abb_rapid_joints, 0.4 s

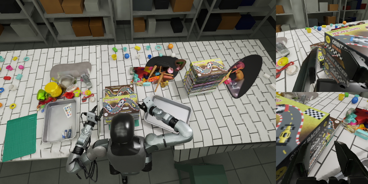R joints -90 -104 81 -42 98 6 -1, 289 -90 152, 68 61 -42, 66 -75 -1, 40. L joints 33 57 37 -51 -64 7 -3, 253 187 158, 93 -36 -3, -36 -93 -6, 40. Camera -146 -48 1065, 49 -2 -87, -3 -100 1
T_ROB_R: MoveAbsJ [-90.0,-104.5,80.6,-42.0,97.6,6.2,-0.9], vmax, fine, tool0;
T_ROB_R: g_MoveTo 39.6;
T_ROB_L: MoveAbsJ [33.0,57.1,36.7,-50.6,-64.4,7.3,-2.9], vmax, fine, tool0;
T_ROB_L: g_MoveTo 39.7;

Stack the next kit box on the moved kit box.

T_ROB_R: MoveAbsJ [-92.9,-104.8,78.0,-42.7,101.1,8.4,2.2], vmax, fine, tool0;
T_ROB_R: g_MoveTo 41.3;
T_ROB_L: MoveAbsJ [34.8,60.8,40.7,-52.8,-69.4,7.2,-2.9], vmax, fine, tool0;
T_ROB_L: g_MoveTo 40.7;
